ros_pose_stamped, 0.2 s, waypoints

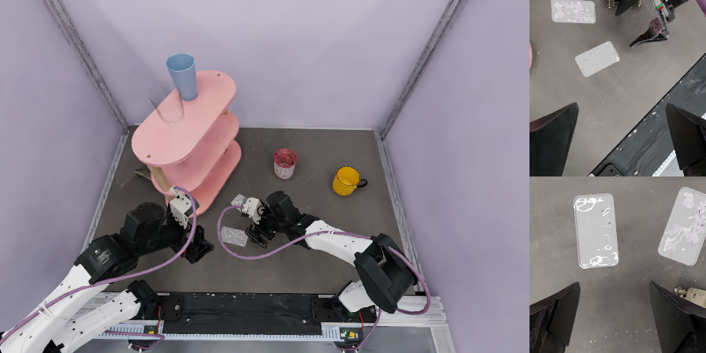R 239 -19 69, 23 73 -64, 95 -30 -1, 71. L 156 129 226, 49 -65 -58, -66 -71 25, 88. Camera -108 -36 973, 53 -1 -85, 1 -100 2
right_pose: {position: {x: 0.2394, y: -0.0186, z: 0.0693}, orientation: {x: -0.733, y: -0.534, z: -0.339, w: 0.252}}
right_gripper: {position: 0.0711}
left_pose: {position: {x: 0.1560, y: 0.1287, z: 0.2264}, orientation: {x: 0.846, y: -0.270, z: 0.373, w: 0.267}}
left_gripper: {position: 0.0884}

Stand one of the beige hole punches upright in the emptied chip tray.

right_pose: {position: {x: 0.2600, y: -0.0885, z: 0.0893}, orientation: {x: -0.793, y: -0.502, z: -0.279, w: 0.205}}
right_gripper: {position: 0.0699}
left_pose: {position: {x: 0.1565, y: 0.1289, z: 0.2262}, orientation: {x: 0.847, y: -0.272, z: 0.372, w: 0.266}}
